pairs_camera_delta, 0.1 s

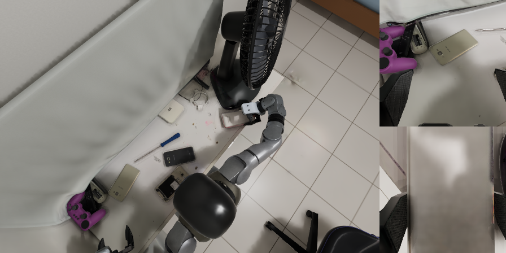R 259 -45 921, -52 33 79, -18 -94 28, 74. L -245 352 618, -34 -55 76, 89 -44 8, 82. Camera 884, 0 -28 -96

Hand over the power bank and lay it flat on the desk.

R: position x=-17 y=-2 z=-25 rotation rx=-1.0 ry=+0.0 rz=-0.1 grip=-12 | L: position x=+6 y=-21 z=+27 rotation rx=+2.3 ry=+1.9 rz=+6.2
